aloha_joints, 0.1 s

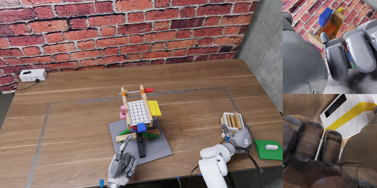R joints -71 6 1 -113 -28 -54 -43, 456 -443 42, 67 -18 -72, 27 96 1, 75, tips -68 -124 232, -69 -218 231, -26 -147 133, -5 -150 127, 11 -158 120. L joints 101 0 6 -124 -51 10 -18, 366 61 223, 32 -62 72, 67 -39 -63, 58, tips -80 135 218, -79 204 218, -34 149 119, -14 153 120, 4 157 115. Camera 41 66 873, 64 -10 -76, -15 -99 0
[1.764, -0.003, 0.110, -2.168, -0.884, 0.175, -0.314, 0.61, -0.080, 0.135, 0.218, -0.079, 0.204, 0.218, -0.034, 0.149, 0.119, -0.014, 0.153, 0.120, 0.004, 0.157, 0.115, -1.241, 0.105, 0.021, -1.975, -0.492, -0.947, -0.755, 0.80, -0.068, -0.124, 0.232, -0.069, -0.218, 0.231, -0.026, -0.147, 0.133, -0.005, -0.150, 0.127, 0.011, -0.158, 0.120]

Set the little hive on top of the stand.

[1.764, -0.003, 0.110, -2.168, -0.884, 0.175, -0.314, 0.64, -0.080, 0.136, 0.218, -0.079, 0.203, 0.218, -0.034, 0.149, 0.120, -0.014, 0.153, 0.120, 0.004, 0.157, 0.115, -1.280, -0.008, -0.039, -2.176, -0.528, -1.068, -0.614, 0.35, -0.068, -0.124, 0.232, -0.069, -0.218, 0.231, -0.026, -0.147, 0.132, -0.005, -0.150, 0.127, 0.011, -0.158, 0.120]
